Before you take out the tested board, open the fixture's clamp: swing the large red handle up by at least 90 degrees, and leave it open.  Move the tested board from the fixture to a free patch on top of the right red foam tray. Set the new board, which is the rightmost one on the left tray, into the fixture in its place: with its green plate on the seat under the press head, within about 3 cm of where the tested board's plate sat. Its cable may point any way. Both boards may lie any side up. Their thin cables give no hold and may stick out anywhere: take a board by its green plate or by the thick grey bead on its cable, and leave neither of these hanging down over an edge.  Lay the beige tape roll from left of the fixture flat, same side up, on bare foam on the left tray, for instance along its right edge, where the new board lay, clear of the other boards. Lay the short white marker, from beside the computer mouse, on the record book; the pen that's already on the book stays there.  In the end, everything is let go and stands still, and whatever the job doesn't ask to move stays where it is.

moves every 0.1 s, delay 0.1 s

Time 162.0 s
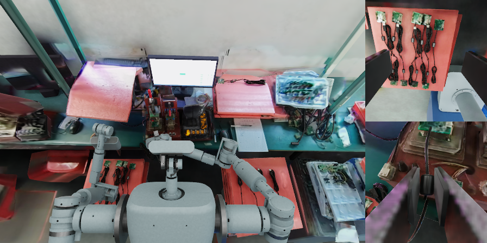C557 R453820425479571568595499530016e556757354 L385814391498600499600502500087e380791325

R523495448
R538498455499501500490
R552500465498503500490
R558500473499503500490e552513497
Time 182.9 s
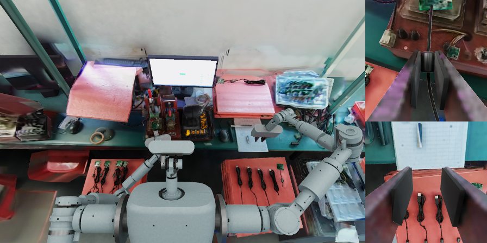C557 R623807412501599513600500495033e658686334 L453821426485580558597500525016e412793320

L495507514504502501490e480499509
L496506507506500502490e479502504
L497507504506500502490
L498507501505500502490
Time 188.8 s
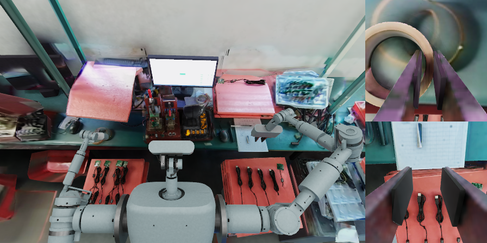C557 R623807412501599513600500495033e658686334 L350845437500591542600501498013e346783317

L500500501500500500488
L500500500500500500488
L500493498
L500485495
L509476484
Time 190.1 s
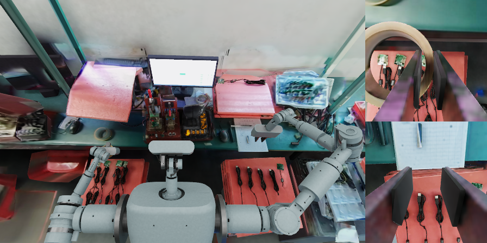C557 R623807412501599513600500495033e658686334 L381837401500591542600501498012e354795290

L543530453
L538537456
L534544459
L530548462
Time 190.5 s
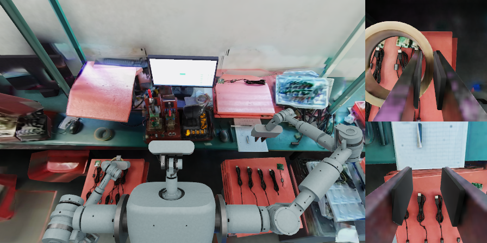C557 R623807412501599513600500495033e658686334 L397851383500590543600501498012e365799271

L528552462
L526553464
L525553465
L519553473
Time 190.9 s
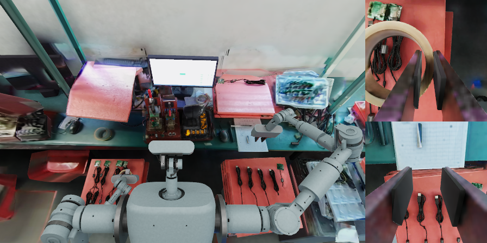C557 R623807412501599513600500495033e658686334 L409873369500591542600501498012e372799257

L513553480
L507539488
L503525495
L501517498
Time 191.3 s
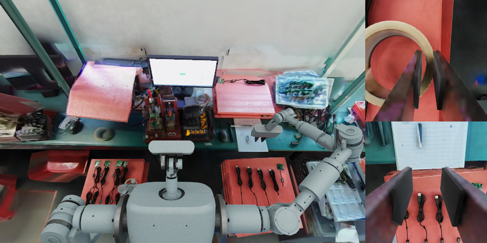C557 R623807412501599513600500495033e658686334 L413891362500591541600501498012e376799252

L500511499
L500506500
L500504501
hold
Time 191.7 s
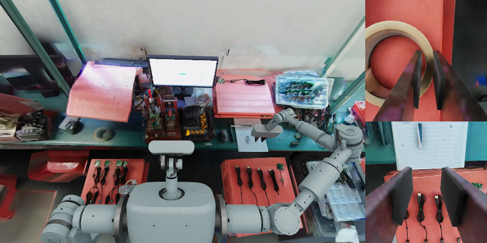C557 R623807412501599513600500495033e658686334 L413894362500591541600501498012e376799253

hold
hold
hold
hold
L500499500500500500522
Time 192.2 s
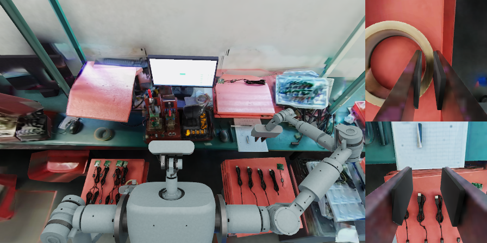C557 R623807412501599513600500495033e658686334 L413894362500591541600501498012e377799253

L500499500500500500522
L500500500500500500512
hold
hold
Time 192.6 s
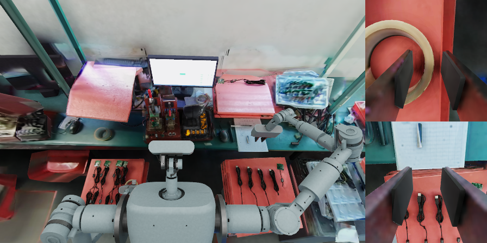C557 R623807412501599513600500495033e658686334 L413894362500591541600501498034e376799253

hold
L500492499
L500484499
L501465503
L501450507
L503449528
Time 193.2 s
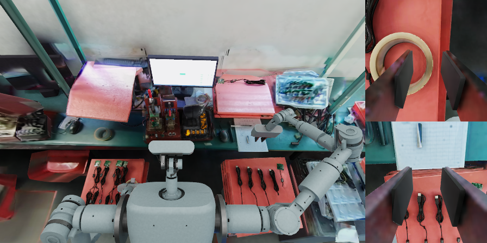C557 R623807412501599513600500495033e658686334 L412880364500591541600501498034e376800255

L505453547
L506459552
L505464550
L503474537
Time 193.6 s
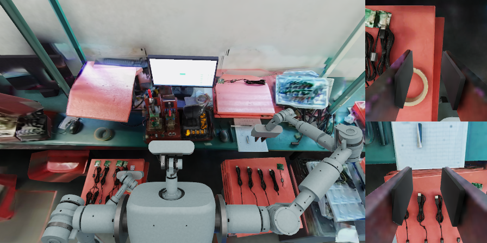C557 R623807412501599513600500495033e658686334 L414863383500591541600501498034e378802269

L502483524
L501493510
L500498503
hold
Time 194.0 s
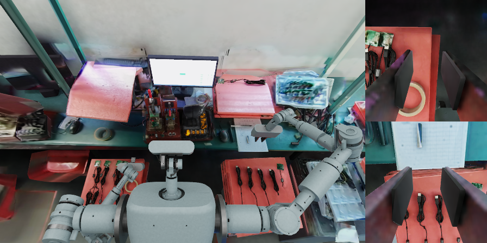C557 R623807412501599513600500495033e658686334 L415858389500591542600500498034e380803277

hold
hold
hold
hold
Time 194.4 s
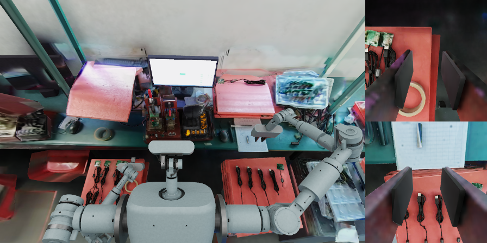C557 R623807412501599513600500495033e658686334 L415859389500591542600500498034e380803277

hold
hold
hold
hold
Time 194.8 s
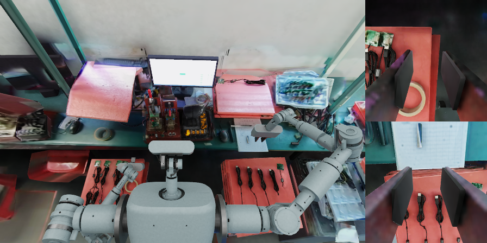C557 R623807412501599513600500495033e658686334 L415859389500591542600501498034e380803277

hold
hold
hold
hold
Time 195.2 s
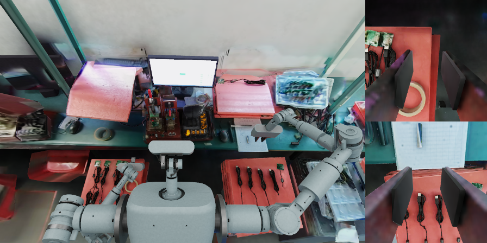C557 R623807412501599513600500495033e658686334 L415859389500591542600501498034e380803277

done
